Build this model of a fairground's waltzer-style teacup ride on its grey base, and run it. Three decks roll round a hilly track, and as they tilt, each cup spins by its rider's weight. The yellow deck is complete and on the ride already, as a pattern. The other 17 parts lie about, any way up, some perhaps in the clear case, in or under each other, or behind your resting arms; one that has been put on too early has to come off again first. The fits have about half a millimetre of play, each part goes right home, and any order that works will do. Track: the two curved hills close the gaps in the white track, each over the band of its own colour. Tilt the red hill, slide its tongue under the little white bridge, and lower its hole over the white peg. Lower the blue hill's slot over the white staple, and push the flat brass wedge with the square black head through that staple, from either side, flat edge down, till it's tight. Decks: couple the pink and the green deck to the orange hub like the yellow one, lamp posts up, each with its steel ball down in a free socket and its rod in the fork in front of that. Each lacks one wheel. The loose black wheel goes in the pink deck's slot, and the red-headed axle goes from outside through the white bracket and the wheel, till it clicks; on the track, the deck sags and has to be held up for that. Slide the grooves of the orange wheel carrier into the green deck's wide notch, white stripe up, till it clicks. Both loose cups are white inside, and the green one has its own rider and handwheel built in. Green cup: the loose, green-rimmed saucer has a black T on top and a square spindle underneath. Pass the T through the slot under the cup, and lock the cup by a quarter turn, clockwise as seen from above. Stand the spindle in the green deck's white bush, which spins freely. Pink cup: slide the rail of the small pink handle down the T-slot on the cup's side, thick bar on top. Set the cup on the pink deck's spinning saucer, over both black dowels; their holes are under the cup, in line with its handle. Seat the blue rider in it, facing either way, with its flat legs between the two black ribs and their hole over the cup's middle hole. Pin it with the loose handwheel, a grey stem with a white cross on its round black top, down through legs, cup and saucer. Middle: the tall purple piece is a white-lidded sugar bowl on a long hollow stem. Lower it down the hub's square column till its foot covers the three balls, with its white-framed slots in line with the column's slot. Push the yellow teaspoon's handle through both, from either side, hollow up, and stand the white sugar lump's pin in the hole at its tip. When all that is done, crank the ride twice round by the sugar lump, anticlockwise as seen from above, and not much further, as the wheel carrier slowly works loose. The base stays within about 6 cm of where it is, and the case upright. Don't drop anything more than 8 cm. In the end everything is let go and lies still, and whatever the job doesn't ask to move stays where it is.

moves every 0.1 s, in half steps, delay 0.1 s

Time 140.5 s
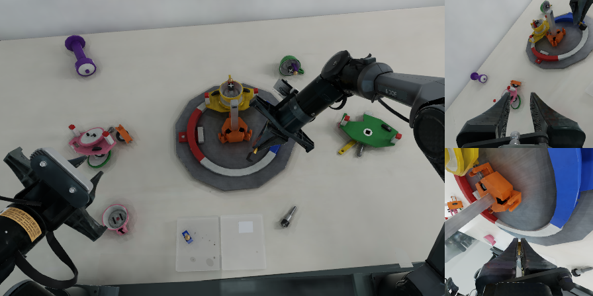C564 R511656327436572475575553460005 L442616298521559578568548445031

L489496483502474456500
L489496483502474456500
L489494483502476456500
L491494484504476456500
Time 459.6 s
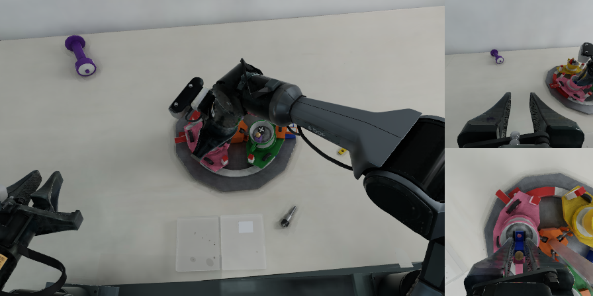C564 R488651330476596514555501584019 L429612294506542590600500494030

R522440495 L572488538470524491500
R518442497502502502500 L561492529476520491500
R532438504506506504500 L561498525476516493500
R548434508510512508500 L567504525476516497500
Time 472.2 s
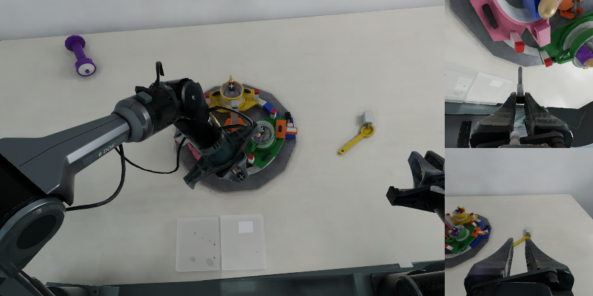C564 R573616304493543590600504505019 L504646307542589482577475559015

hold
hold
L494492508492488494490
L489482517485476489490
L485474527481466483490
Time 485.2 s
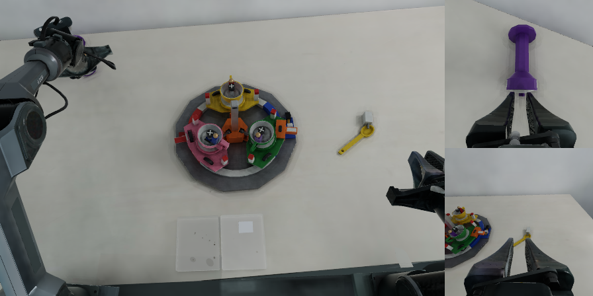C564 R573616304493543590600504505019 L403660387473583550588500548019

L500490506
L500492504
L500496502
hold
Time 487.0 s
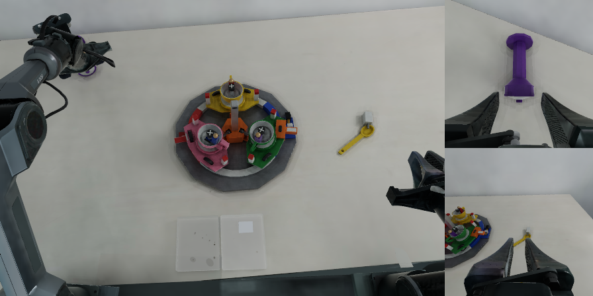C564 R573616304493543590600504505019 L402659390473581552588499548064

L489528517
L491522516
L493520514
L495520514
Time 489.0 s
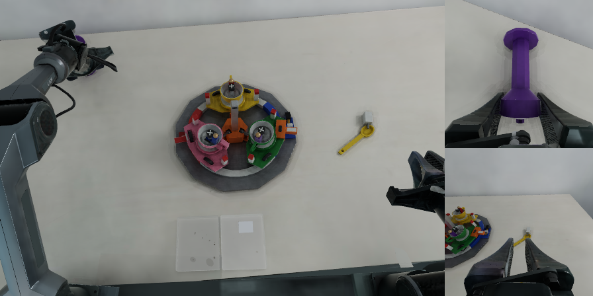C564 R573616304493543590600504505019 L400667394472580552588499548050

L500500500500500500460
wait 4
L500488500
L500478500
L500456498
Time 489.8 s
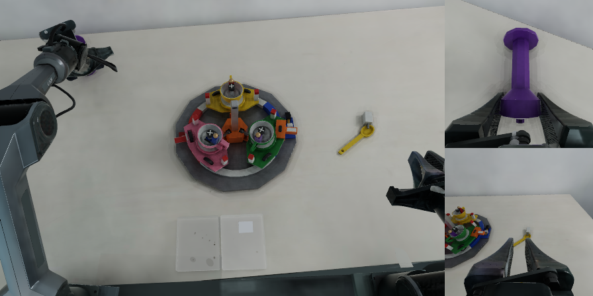C564 R573616304493543590600504505019 L399667394472580552588500547050

L500434498
L522414493503494488490
L543402490503490478490
L567422481502486466490
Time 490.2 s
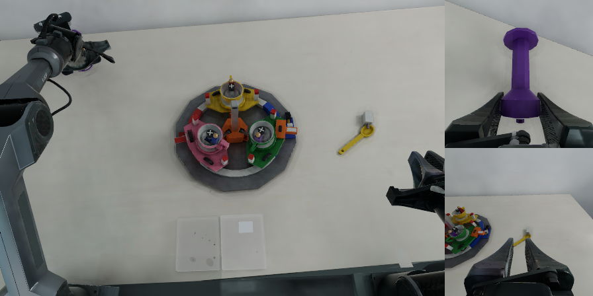C564 R573616304493543590600504505019 L400660393473582551587499549050

L583446476500482460490
L571472482499488470490
L575482478498486468490
L579486472496484464490
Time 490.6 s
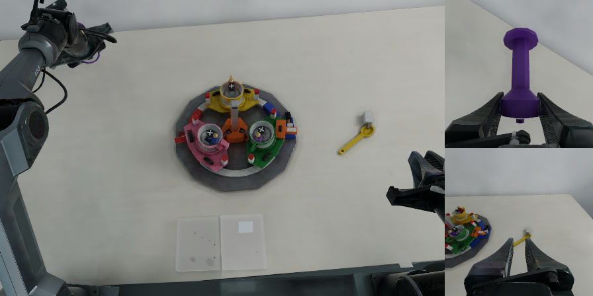C564 R573616304493543590600504505019 L410651391483585550582484555050

L563488473496486468490
L571484474496486466490
L580482470496486464490
L569482473495488470490
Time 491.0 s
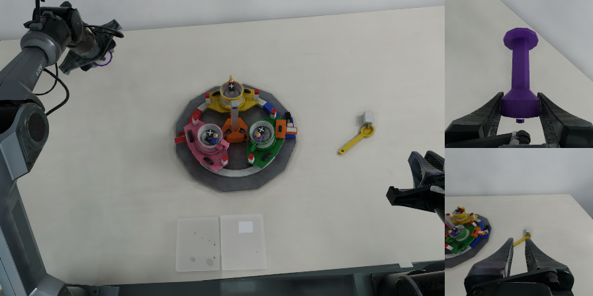C564 R573616304493543590600504505019 L419650388493588547574473561050

L576480470494488468490
L582478468492486464490
L570480469494488468490
L576478468492488466490
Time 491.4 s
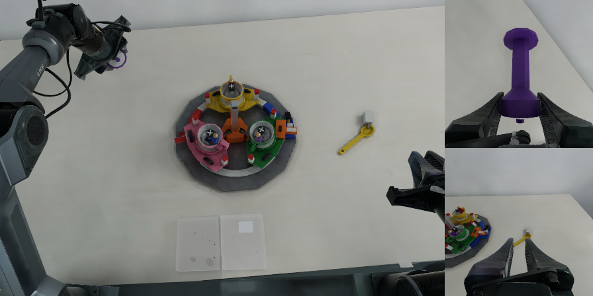C564 R573616304493543590600504505019 L430648385505589545564463567050

L582476464490486463490
L574478468492488468490
L578474466490488467490
L582472462488488465490
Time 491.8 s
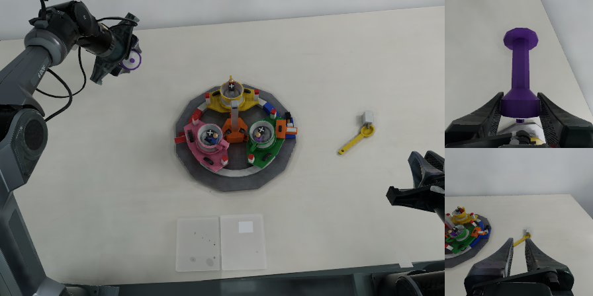C564 R573616304493543590600504505019 L440645381516589542553456573050

L572474464490490469490
L576470462488490465490
L580466458486490463490
L572470462488492467490
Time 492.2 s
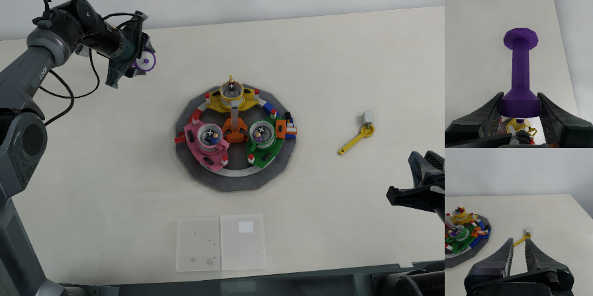C564 R573616304493543590600504505019 L450642377528588539541452578050

L576466458486492467490
L580462456484492465490
L572464460486492469490
L574460456484492467490
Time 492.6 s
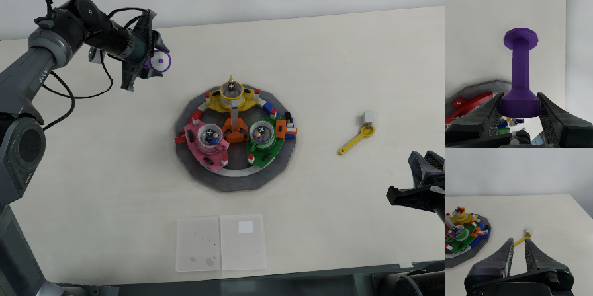C564 R573616304493543590600504505019 L461637372540584535529452582050

L576456452484492465490
L568460455484494467490
L570456453482494465490
L575452450480494465490
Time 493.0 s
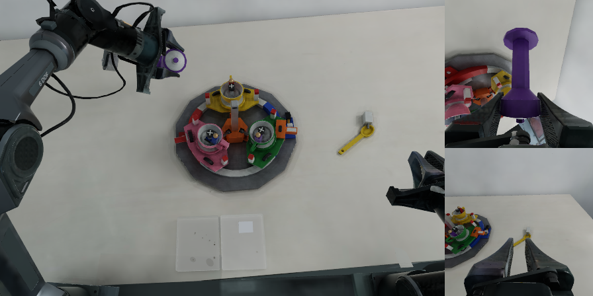C564 R573616304493543590600504505019 L471632367552579532518454587050

L566456453482496469490
L573448448480496465490
L579440440478496459490
L585430434474496455490
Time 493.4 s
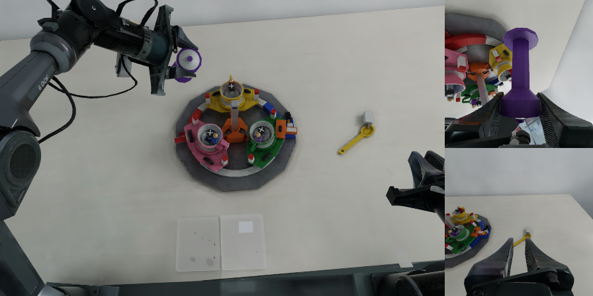C564 R573616304493543590600504505019 L480625362563573528507459591050

L588424430470496452490
L584420428468498454490
L580420428468498454490
L572428429464500460490
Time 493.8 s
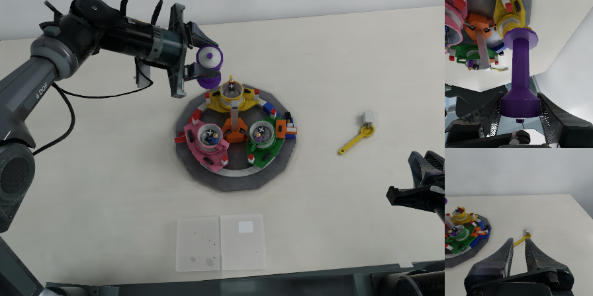C564 R573616304493543590600504505019 L492615353577560522495471595050

L565438433462500466490
L545470450463500484490
L526494465468502496490
L513506479474502505490
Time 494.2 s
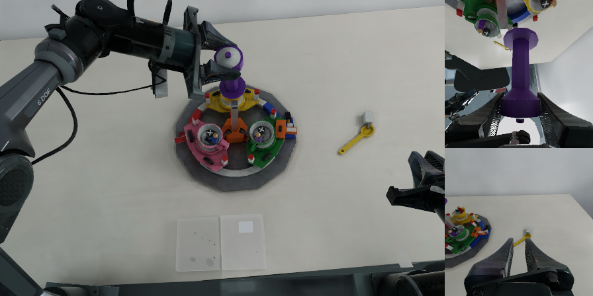C564 R573616304493543590600504505019 L500608346584552514490488599050

L509514484480502507490
L507518486484502505490
L509518486488502501490
L509516486492504500490
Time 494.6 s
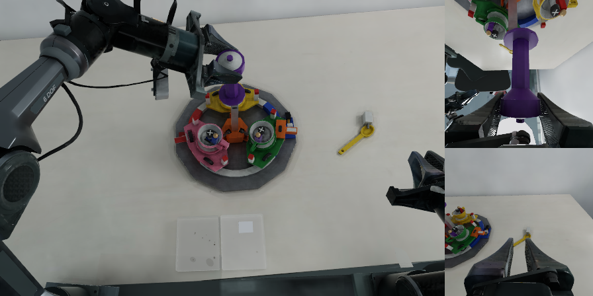C564 R573616304493543590600504505019 L501611346582556511490496599050

L509516486492504500490
L509512486494504498490
L509508486494502498490
L507506486494502498490
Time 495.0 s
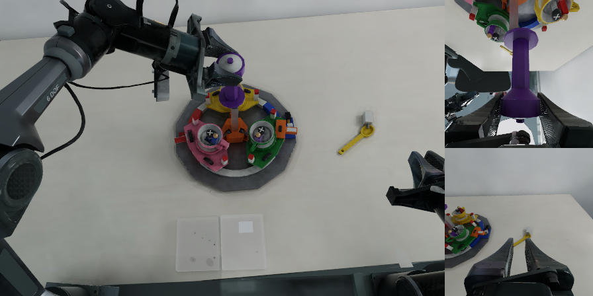C564 R573616304493543590600504505019 L501612346582557510490497599050

L509504486494502498490
L509502488494502498490
L509502488
L506500490
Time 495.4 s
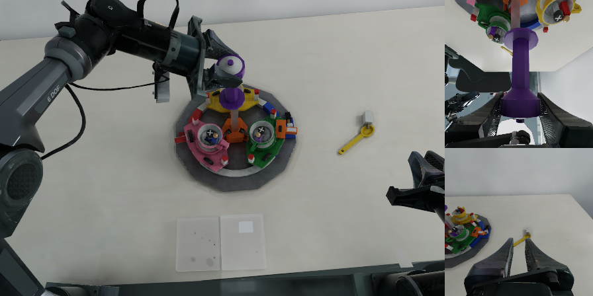C564 R573616304493543590600504505019 L501613345581557509490498600050

L504500492
L504498494
L502498494
hold
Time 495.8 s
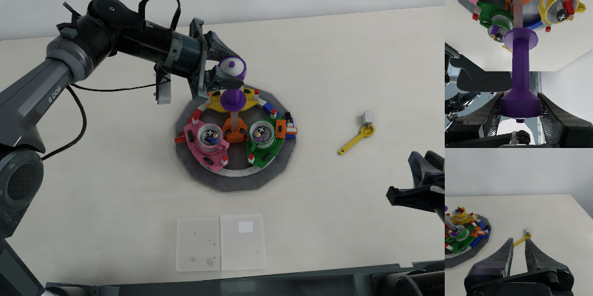C564 R573616304493543590600504505019 L501613344582557508491499600050

hold
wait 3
L502498500
L504496498
L504498498
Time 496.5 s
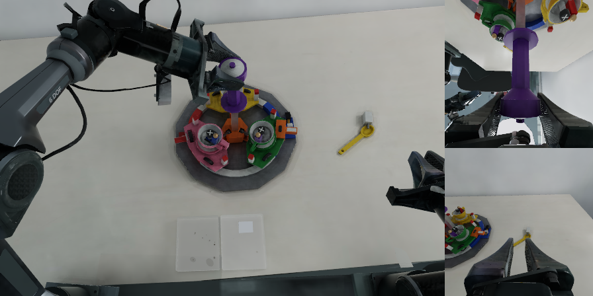C564 R573616304493543590600504505019 L502613344582557507491500600050

L502500498
L500502500
L500504502
L500504502
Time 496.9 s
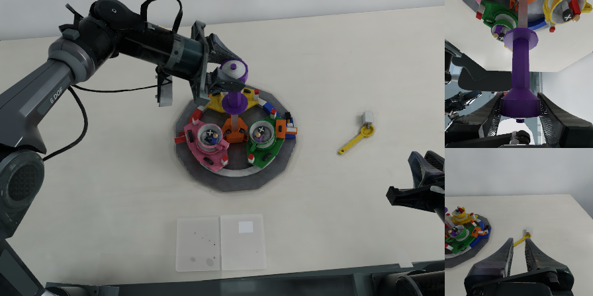C564 R573616304493543590600504505019 L502613343582557507491501600050

L500504502
L500508504
L498510504
L498510504
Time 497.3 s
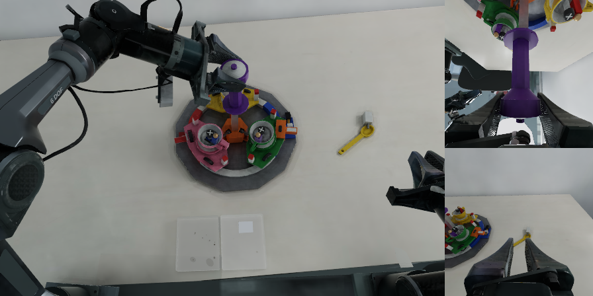C564 R573616304493543590600504505019 L502613343583556507491502600050

L498508504
L498508504
L498508504
L498508504
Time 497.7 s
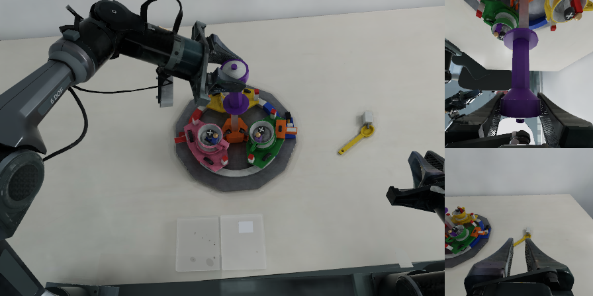C564 R573616304493543590600504505019 L502613343583556506491501600050

L498508502
L498508502
L498508502
L498506502
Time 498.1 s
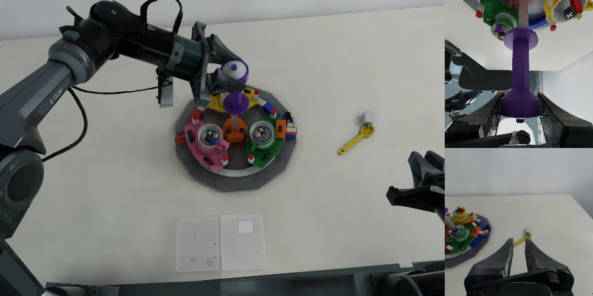C564 R573616304493543590600504505019 L502613343583556507492501600050

L498506502
L498506502
L498506502
L498506502
L500504502
L498504502
L498504502
L500504502
L500504502
L500504502
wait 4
L498494502
L496486504498500502490
L496484504
L498484502
L500478496
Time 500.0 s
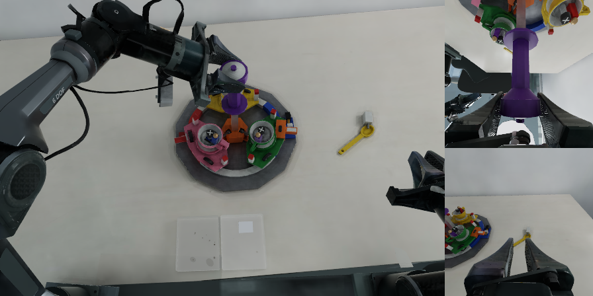C564 R573616304493543590600504505019 L502615344581558507491500600050

L502470496
L502470496
L500470496
L500474496
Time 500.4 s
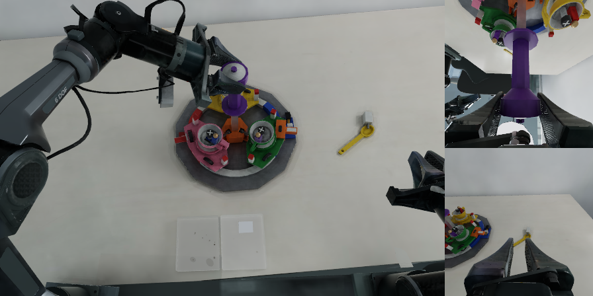C564 R573616304493543590600504505019 L502616344581559507491501600050

L502476496
L500478496
L500480496
L500482496
L500484496
L502486496
L504486494
L504486494
L502486494
L502484494
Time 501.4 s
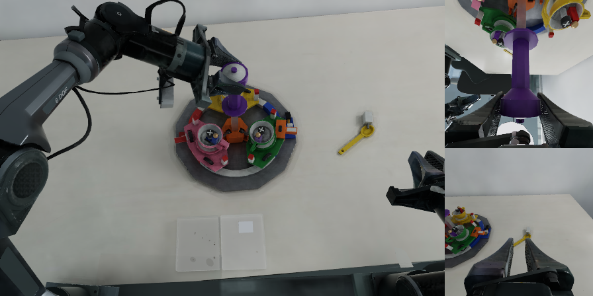C564 R573616304493543590600504505019 L502616344581559507491501600050

L504484494
L502484496
L502484496
L502486496
L502488496
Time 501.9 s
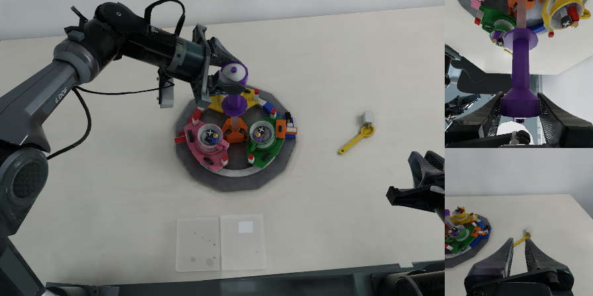C564 R573616304493543590600504505019 L502616344581558507491501600050

L502490496
L504490496
L504492496
L502492496
L500494498
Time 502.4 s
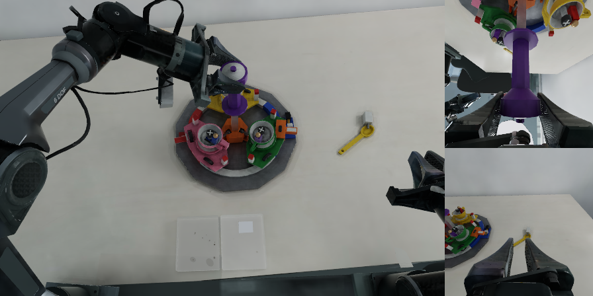C564 R573616304493543590600504505019 L502616344581558507491501600050

L502496498
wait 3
L502506500502500502490
L502512500502500504490
L502520500
L504530500
L502546500
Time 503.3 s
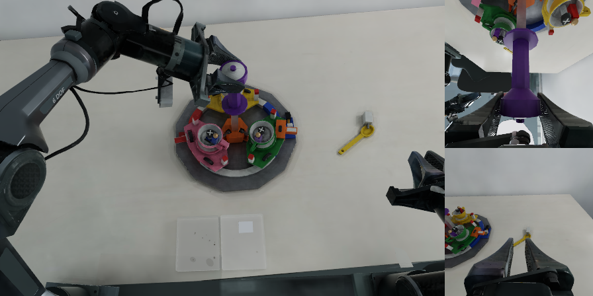C564 R573616304493543590600504505019 L502615344582558507491501600050

L502558500
L502570502
L502578502
L504582502
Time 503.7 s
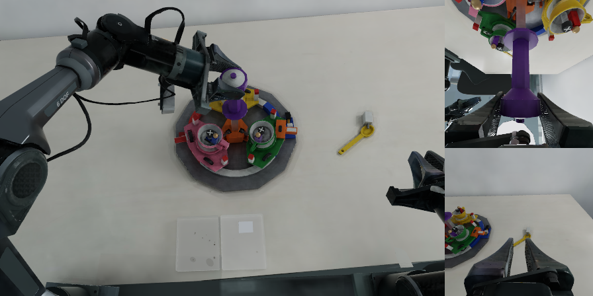C564 R573616304493543590600504505019 L502621343582557508491499600050

L502580502
L502562502
L502556502
L500552502
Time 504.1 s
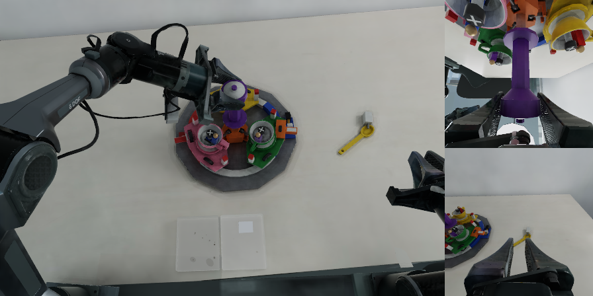C564 R573616304493543590600504505019 L502629343582557507491499600050

L500550500
L500546500
L500542500
L500542500
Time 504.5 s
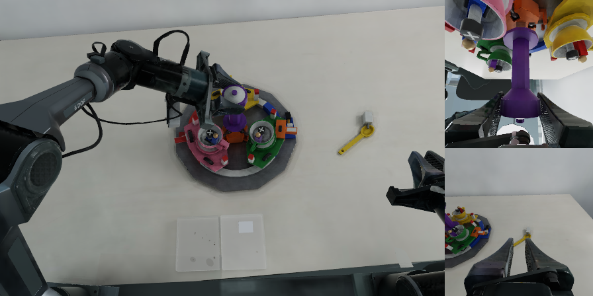C564 R573616304493543590600504505019 L502633343582557507491499600050

L500542500
L500538500
L500536500
L498536500
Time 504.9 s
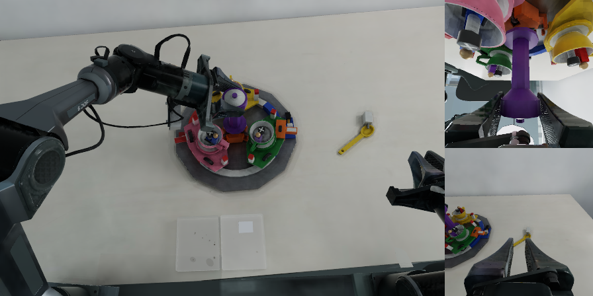C564 R573616304493543590600504505019 L502635344582557507491499600050

L498534500
L498530500
L498528500
L500528500
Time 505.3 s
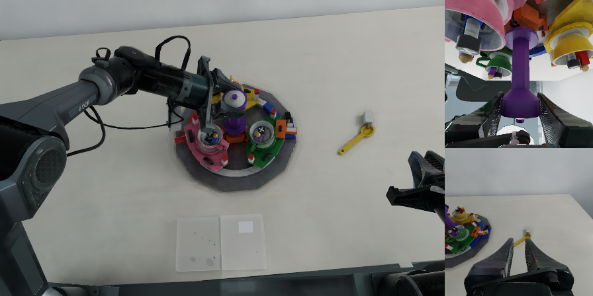C564 R573616304493543590600504505019 L502636344582557507491499600050

L498528500
L498528500
L500526500
L500524500
L500524500
L500522500
L500522498
L500522498
L500522498
L500522498
L500520498
L500520498
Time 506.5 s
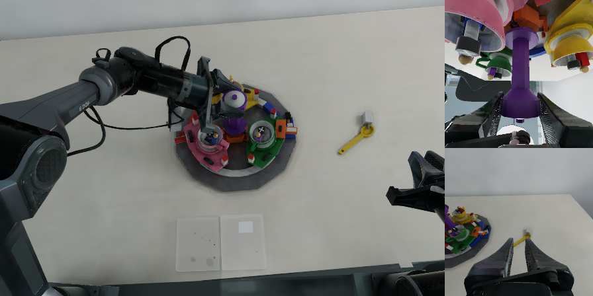C564 R573616304493543590600504505019 L502637344582557507491500600050

L500512498
hold
hold
R500500500500500500513 L500500498500500502514
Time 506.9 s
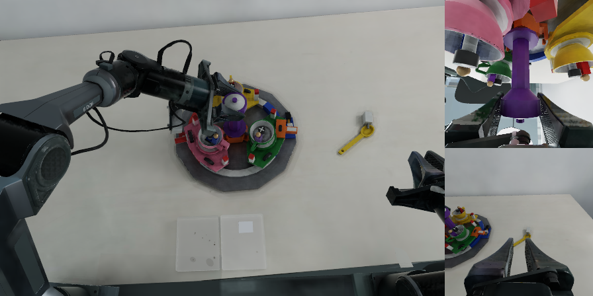C564 R573616304493543590600504505019 L502640344581558507491500600050

R500500500500500500513 L500500498500500502507
R500500500500500500507
L496496500
L494494504
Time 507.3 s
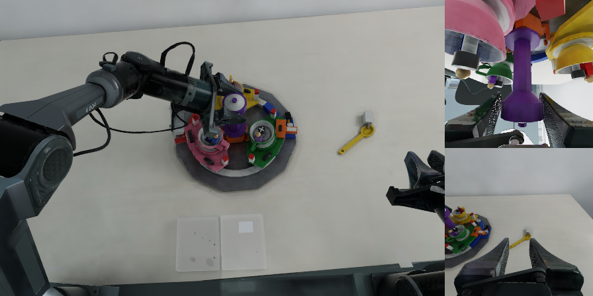C564 R573616304493543590600504505031 L503640343580559507491500600057

L494494504
L496494502
R489504519496496502500 L488486501
R478508539492494506500 L478478501500500496500
